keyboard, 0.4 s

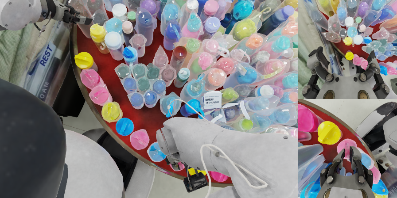R 114 789 -106, 16 90 -40, -93 0 -36, 14. L -238 591 390, 31 82 48, 84 1 -55, 121. Camera 944, 0 99 17, 100 0 0

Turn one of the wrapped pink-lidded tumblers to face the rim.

R> a2 f1 q22 x14
